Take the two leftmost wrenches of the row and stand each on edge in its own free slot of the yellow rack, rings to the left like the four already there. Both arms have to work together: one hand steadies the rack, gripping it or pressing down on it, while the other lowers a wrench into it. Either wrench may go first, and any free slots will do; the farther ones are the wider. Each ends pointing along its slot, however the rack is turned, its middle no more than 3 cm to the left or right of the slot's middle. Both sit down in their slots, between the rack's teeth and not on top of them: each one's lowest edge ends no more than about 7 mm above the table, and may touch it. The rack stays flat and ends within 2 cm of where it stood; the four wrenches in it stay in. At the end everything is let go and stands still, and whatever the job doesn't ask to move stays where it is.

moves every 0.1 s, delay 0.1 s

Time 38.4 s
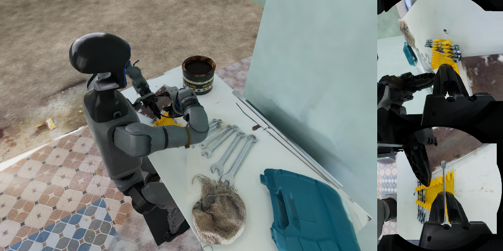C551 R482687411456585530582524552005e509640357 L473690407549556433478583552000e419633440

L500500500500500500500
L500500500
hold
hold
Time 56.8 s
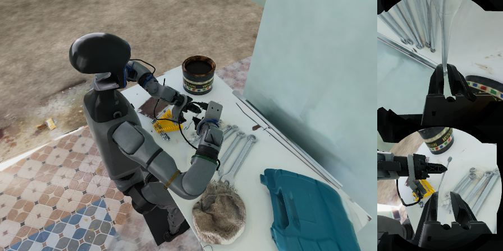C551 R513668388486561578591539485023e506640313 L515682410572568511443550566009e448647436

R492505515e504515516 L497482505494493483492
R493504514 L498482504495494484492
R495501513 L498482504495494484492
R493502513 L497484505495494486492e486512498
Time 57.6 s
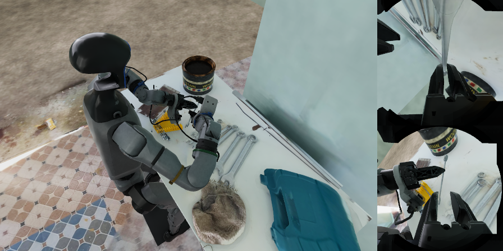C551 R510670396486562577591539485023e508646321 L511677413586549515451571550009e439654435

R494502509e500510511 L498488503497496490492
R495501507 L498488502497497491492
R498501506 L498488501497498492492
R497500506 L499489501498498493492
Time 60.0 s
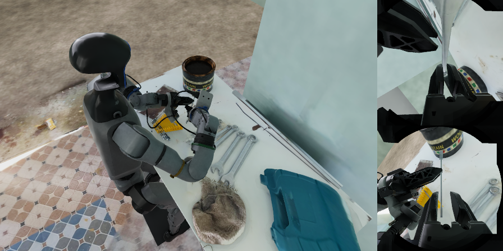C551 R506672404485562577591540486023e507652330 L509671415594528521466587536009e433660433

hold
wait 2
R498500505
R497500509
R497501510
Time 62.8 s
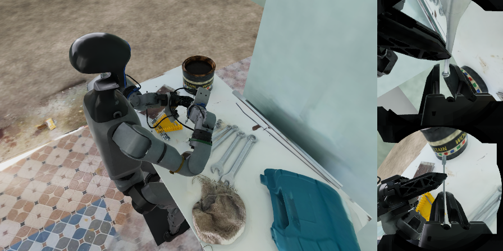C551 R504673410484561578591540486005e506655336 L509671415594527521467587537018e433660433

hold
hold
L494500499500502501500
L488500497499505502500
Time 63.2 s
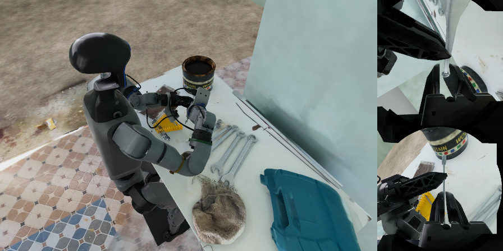C551 R504674410484561577591540487005e506655336 L508671416594528521466587537018e432659433

L484500495498507503500
L483502493497508505500
L483502493498508505500
R497501498498495497497 L484506493497512507500
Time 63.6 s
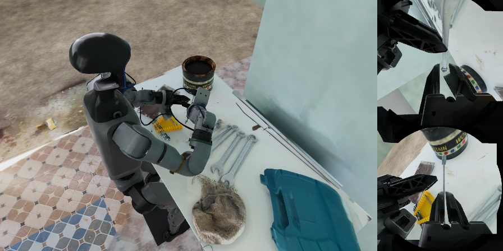C551 R504674410484561577591540487005e506655337 L503670415594530515467586539018e427654435

R493503497497489493497 L485510493496516508500
R493505497496490493497 L488511494496513508500
R493507497496489492497 L489510493495514507500
R492507496496487492497 L488510494495516507500
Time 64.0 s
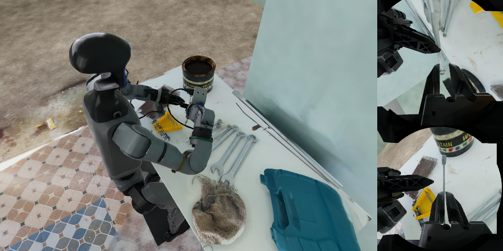C551 R502674409480564574594535495005e507653337 L498672414593537499467584543018e421645439

R494506497496489492497 L489510497496513507500
R494507496496489492497 L489511496495513508500
R492506496496487491497 L487511497495515508500
R494505497497490492497 L488510500497511507500
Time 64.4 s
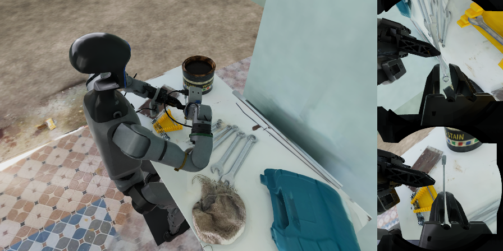C551 R499676408475569568596527508005e509650338 L495674412589542481470583546018e417637439

R494506497496490492497 L487510499496512508492
R493506497496488492497e506487504 L487510499496514508492
R495505497497490493497 L488509502497511508500
R494507497497490493497 L487510500496511508500
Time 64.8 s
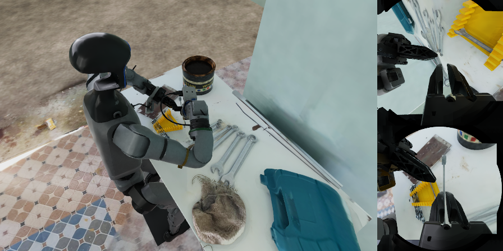C551 R496677407472574561596518521005e511647340 L491677411580548465472582550010e416632439

R491507498497488492497 L486509501496512508500
R494505498497490492497 L487508502497510507500
R494506498497492493497 L486507501497508506500
R493506499498493494497 L485506500498508505500
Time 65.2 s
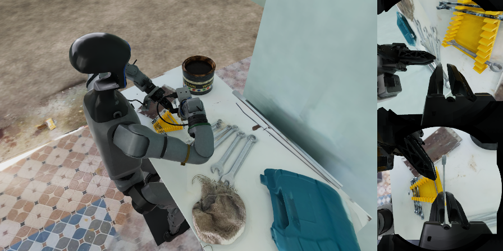C551 R493679406471578555594512533005e512644341 L486679410570552452474582551010e417631439

R492506499498492494497 L484506501498508505500
R492506499498493494497 L484506501498507505500
R494504500499495495497 L487505501498505505500
R495504500499495496497 L488504502499504504490
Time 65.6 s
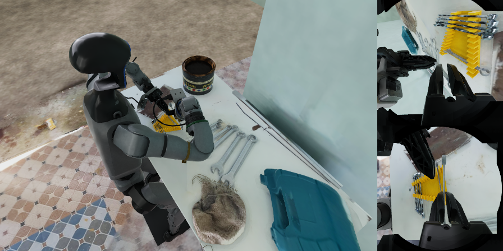C551 R489681405470581550590508542005e512643343 L481681408562554443477582553010e417631439

R496504501499496496497 L489503502499503504490
R495504502499496496497 L489504502499503504500
R495503501499496496497 L490503501499502504500
R498503501499497496497 L490503502499502503500
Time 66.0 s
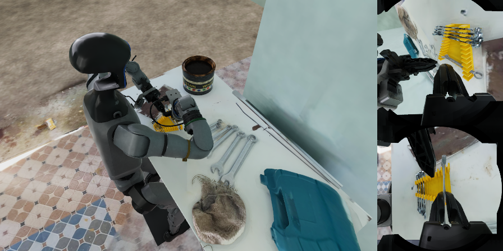C551 R486682405470583546588506547005e511643345 L478682408556556439477581554000e416630439

R498503501500497496497 L491502502498502503500
R498503501500498497497 L492503502498502503500
R498502501500498497497 L493503503499501503500
R498502502500498497497 L494502502
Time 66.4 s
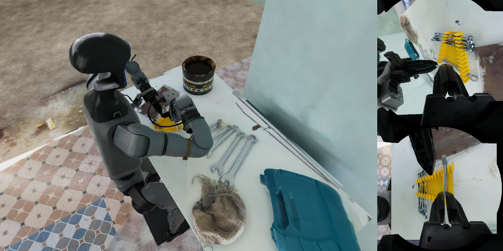C551 R484683404470585544586504551005e511643347 L475683407552557436478581554000e416630439

R499502502500498497497 L495502501499500502500
R500501502e501494503 L495501502
R501501502e501494503 L495503501498500502500
R498502502500499499497 L496504501
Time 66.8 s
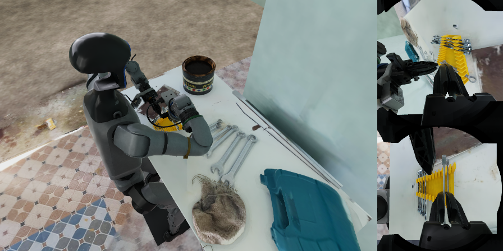C551 R484684404471585543585501553005e511643348 L473683407550557435479581555000e416630439

R499504502 L496505501499499503500
R500503502 L497505501499499503500
R500503503500500498497 L496505501499499503500
R500503503 L497505501
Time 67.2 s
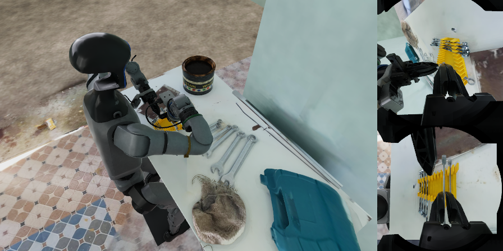C551 R482685404471586543584501554005e511642348 L472684406548557434480581555000e416631439

R500504502500499498497 L496505501499499502500e497506499
R501503502 L496505500e497506499
R502502503 L500501503
R502500503 L504498505
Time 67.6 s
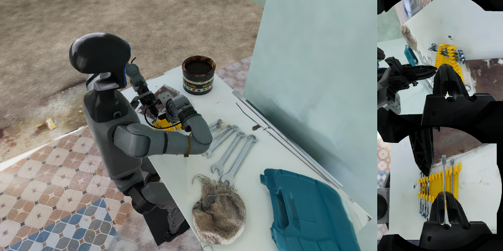C551 R481686404471586541583501556005e511642349 L470686405546558432478581554000e416632439

R503500503 L502500504
R503500503 L501500503
R503500503 L501500503
R502500502 L501499502
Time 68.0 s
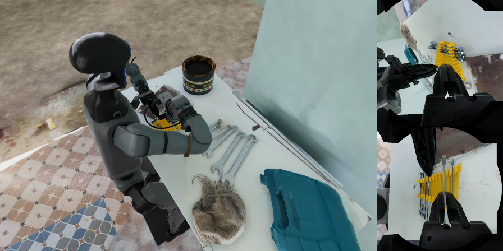C551 R481686405472586542583500556005e511642349 L471686406547558433479581555000e416632439

hold
hold
hold
hold
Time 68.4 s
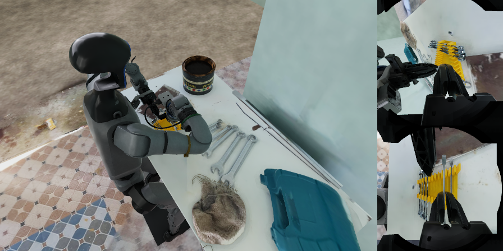C551 R482686405472586542583500555005e511643349 L471686406547558433478581554000e416632439

hold
R500502501 L499502500
R500503501 L499503499
R500503501 L500503499
R499504500 L500504499
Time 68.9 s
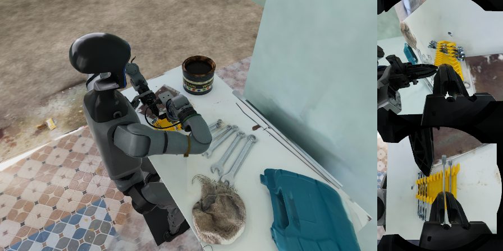C551 R482687405473586543584499555005e511643349 L471686406547558433477581554000e416632439

R499505500 L500505498
R499504499 L499505498
R499504499 L499506498
R498505499 L498507499
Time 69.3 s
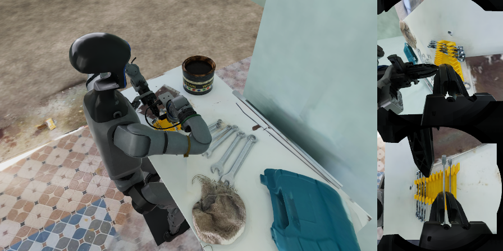C551 R482688406473586543584499555005e510643349 L472687406548557433478581554000e416633439

R499504499 L498506499
R499503499 L498505499
L499506498
L499505498
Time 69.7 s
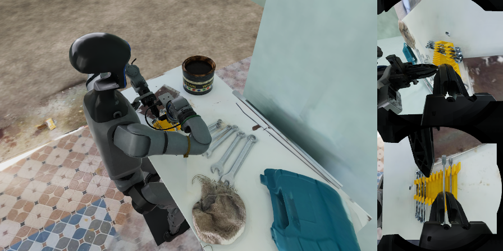C551 R482689406473586543584499555005e510644349 L471688406548558434477581554000e416634439

L499505499
L498506499
L498507498
L498507498
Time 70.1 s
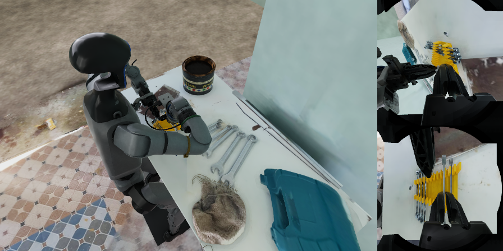C551 R482689405473586543583499555005e510644349 L472689406548558434477581554000e416635439

L499507498
L498508499
L498509500
R500500500 L500500500500500500500
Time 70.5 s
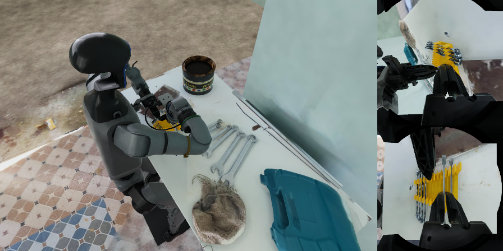C551 R482689406472586543583499555005e510644349 L472690406549555432479583552000e417636439

L500500500
hold
hold
L499503501
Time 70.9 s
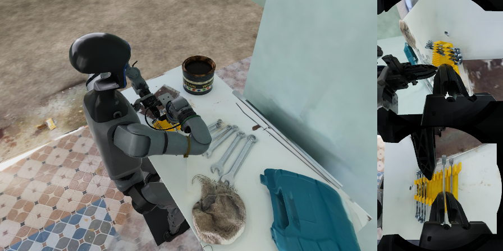C551 R482689405472586543583500555005e510644349 L472690406549555432479583552000e417636439

L498504501
L499503501
L498503500
L498503500
L498503500
L498503500
L498503500
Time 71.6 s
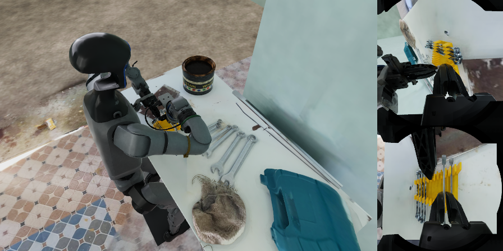C551 R482689406472586542583500555005e510644349 L472690406549555433479583552000e417636439

L498503500
L499502500
R499500500 L499502499
R499501499 L499502499
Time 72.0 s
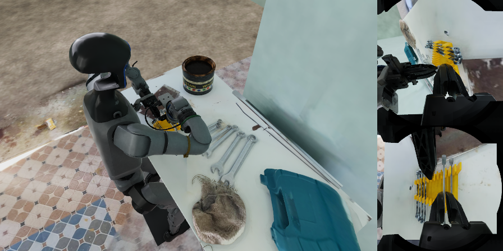C551 R482689406472586542583500555005e510644349 L472690406549555432479583552000e417636439

R499502499 L499502499
R500502499 L499502500
R500503498 L499502500
R499503498 L499502499
R500504498 L499502499
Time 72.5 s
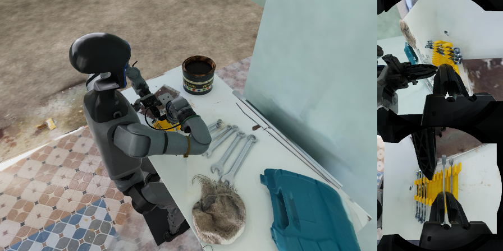C551 R482689405473586542584500555005e510644349 L472690406549555432480583552000e417636439

L499502500
R499501501 L498502500
R499501500 L499502500
L499502500
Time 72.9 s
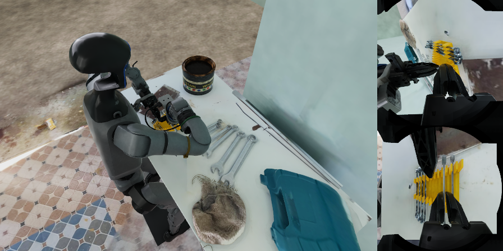C551 R482690405473587542584500555005e510644349 L472690406549555432480583552000e417636439

R499501500 L498502500
L499502500
R499501501 L499502499
R499501501 L499502500
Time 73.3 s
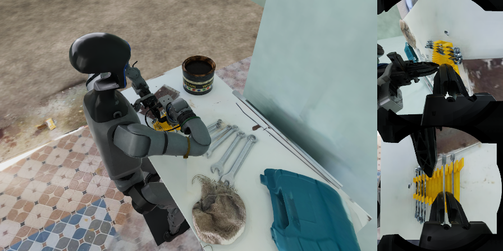C551 R482691404473587542584500555005e510645349 L473690406549555432480583552000e417636439

R499502501 L499502500
R499502501 L498502500
R499503501 L499502500
R499503501 L499502500
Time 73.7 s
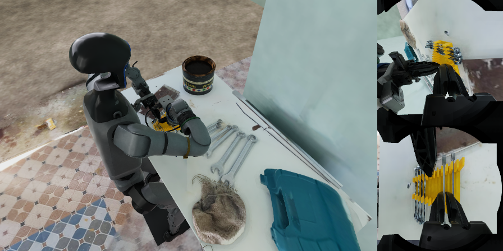C551 R482692405473587542584500555005e510645349 L473690406549555432480583552000e417636439

R499504501 L498502500
R499504502 L499502500
R499504502 L499502500
R499505501 L498502500
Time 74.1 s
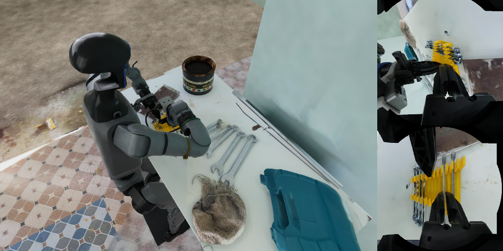C551 R482693405473586542584500555005e510645348 L473690406549555432480583552000e417636439

R499506500 L499502500
R500500500 L499502500
R500500500 L498502500
L498502500
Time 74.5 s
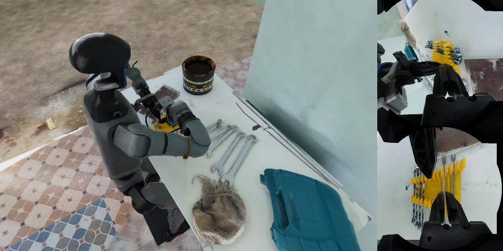C551 R482693406472586543583499556005e510645348 L473690406549554432480583552000e417636439

L499502500
L498502500
L498502500
R501501500500500500514 L499502500
R501501500500500500509 L498502500
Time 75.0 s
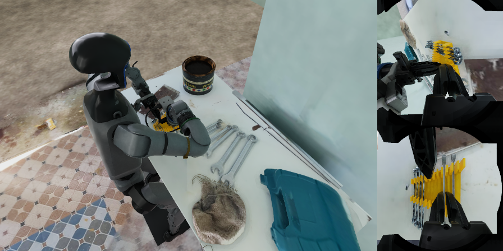C551 R482693405472586542583500555006e510645349 L473690406549554432480583552000e417636439

R500500500501500500505 L498502500
L498502500
L498502500
L498502500
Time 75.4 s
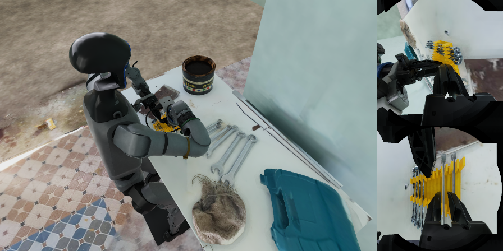C551 R482693405473586542584500555013e510645349 L473690406550554432480583552000e417636439

R499495500 L498500500
R499491500 L498499500
R504475495502505503508 L497486503
R507460490504509506508 L496474506
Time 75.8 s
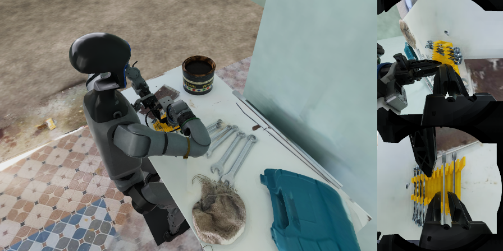C551 R482692405473586542584499554015e510645347 L472690406549556433479582553000e417635439

R510460483505514510514 L496465511498500499514
R509466480506515512511 L499461513496500497513
R511470480506517512515 L497463518496500498526
R511469481507517512510 L496464521497500498518
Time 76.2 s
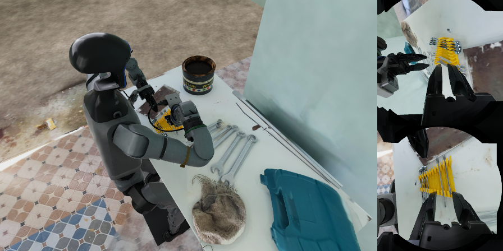C551 R487681398473581551592507538033e512644338 L469681412548558434477581555016e414628438

R506478489505510508505 L498475513497500498510
R501487497504504504500 L500487505
R498494502 L503493500
R499497502 L504493500499500497500
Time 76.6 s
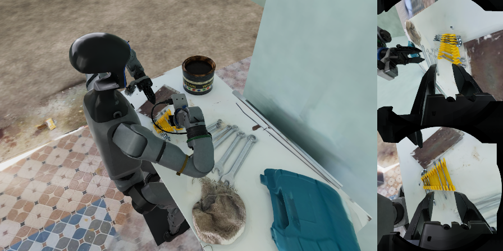C551 R490675394473577558595513527040e511644330 L468675416547557433477581553030e413625438

R499498501 L504493500499500497500
R500498501 L504493500499500497500
L503495500
L502497500
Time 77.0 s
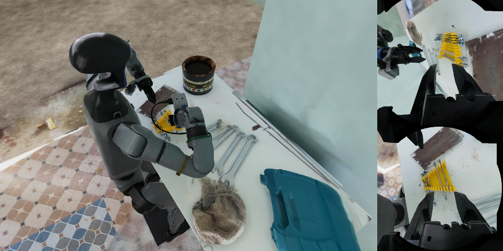C551 R490674394473576559595513527040e511644330 L468674416548556433478582553030e413625438

L501498500
hold
hold
hold
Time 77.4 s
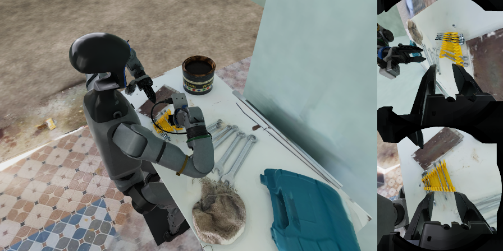C551 R489674394473576559595513527040e511644330 L468673416548556432479582553030e413625437

hold
hold
hold
hold
